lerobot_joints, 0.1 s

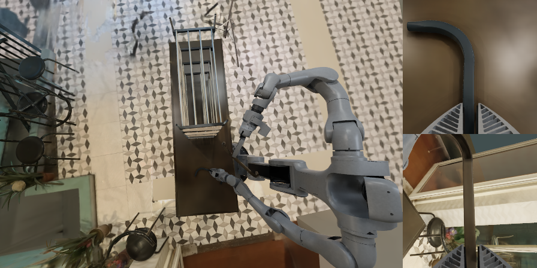R joints -123 -70 39 -118 4 48 40, 391 -131 642, 35 86 -38, 28 29 92, 13. L joints 66 11 61 -52 -52 19 24, 473 29 20, 49 -13 -86, -26 -97 0, 13. Camera 567 -132 1399, 0 -13 -99, -100 -2 0
{"right_j1.pos": -122.9, "right_j2.pos": -69.6, "right_j3.pos": 38.7, "right_j4.pos": -118.1, "right_j5.pos": 3.6, "right_j6.pos": 47.8, "right_j7.pos": 40.2, "right_grip.pos": 11, "left_j1.pos": 66.4, "left_j2.pos": 11.2, "left_j3.pos": 61.1, "left_j4.pos": -52.4, "left_j5.pos": -51.7, "left_j6.pos": 18.9, "left_j7.pos": 24.4, "left_grip.pos": 11}

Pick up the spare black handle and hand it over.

{"right_j1.pos": -122.9, "right_j2.pos": -69.6, "right_j3.pos": 38.7, "right_j4.pos": -118.1, "right_j5.pos": 3.6, "right_j6.pos": 47.8, "right_j7.pos": 40.2, "right_grip.pos": 0, "left_j1.pos": 66.2, "left_j2.pos": 10.9, "left_j3.pos": 61.1, "left_j4.pos": -51.8, "left_j5.pos": -51.7, "left_j6.pos": 19.1, "left_j7.pos": 24.3, "left_grip.pos": 0}
